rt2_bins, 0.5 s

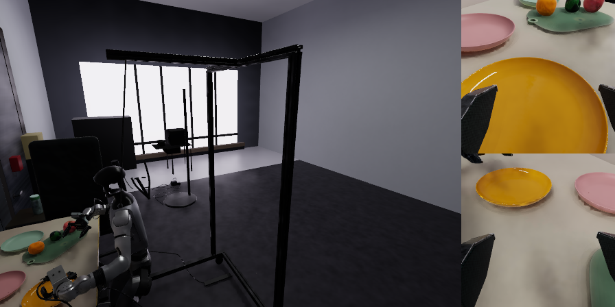R 252 -100 111, 40 88 -25, 91 -41 3, 82. L 273 191 82, 42 -88 -24, -89 -44 7, 82. Camera -40 1221 850, -42 -87 -26, -90 44 0

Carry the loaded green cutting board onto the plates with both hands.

0 101 111 113 79 123 119 0 117 103 121 188 99 131 47
